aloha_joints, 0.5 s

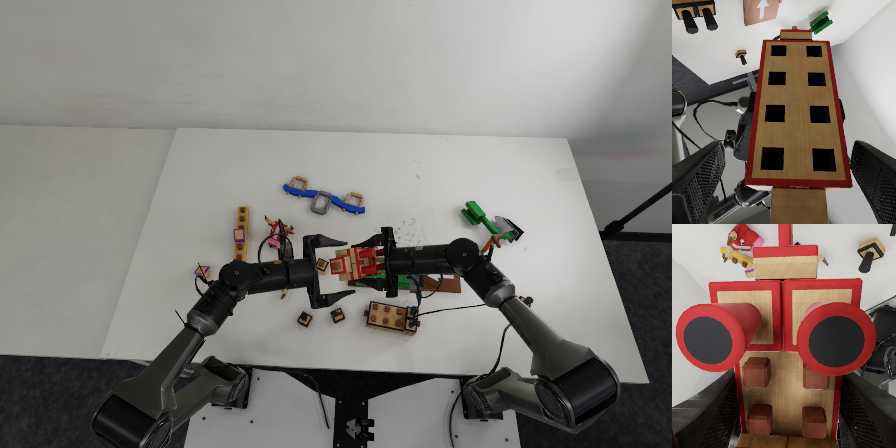R joints 28 78 -57 66 51 63, 230 3 258, 13 87 -48, -91 -10 -41, 65. L joints -23 62 -45 -76 47 -68, 206 35 286, 29 -89 -34, 92 17 35, 91. Camera -81 34 996, 48 3 -88, 4 -100 -1
[-0.396, 1.088, -0.779, -1.333, 0.815, -1.180, 0.91, 0.481, 1.360, -0.988, 1.153, 0.886, 1.108, 0.65]

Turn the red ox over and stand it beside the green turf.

[-0.446, 1.108, -0.785, -1.370, 0.747, -1.140, 0.91, 0.481, 1.360, -0.988, 1.153, 0.886, 1.108, 0.25]
